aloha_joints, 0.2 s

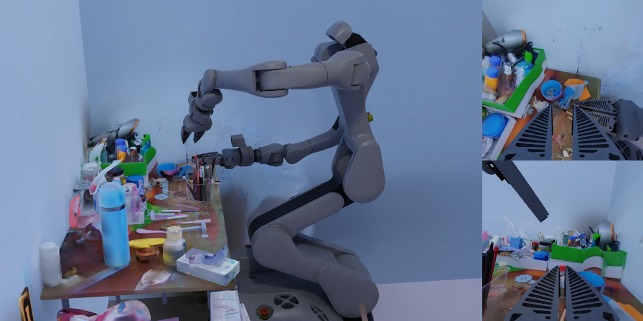R joints -104 1 0 -105 -7 19 2, 516 -197 100, 100 8 0, 8 -99 11, 9. L joints -23 37 101 -104 -83 36 -8, 537 -141 203, 22 -66 -72, -96 -28 -3, 37. Camera 556 1842 838, -10 -93 -34, -99 11 0
[-0.408, 0.653, 1.760, -1.808, -1.441, 0.636, -0.148, 0.31, -1.810, 0.010, -0.006, -1.825, -0.126, 0.338, 0.043, 0.07]

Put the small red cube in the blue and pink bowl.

[-0.420, 0.724, 1.760, -1.842, -1.478, 0.673, -0.129, 0.32, -1.806, 0.003, 0.010, -1.920, -0.124, 0.179, 0.072, 0.00]
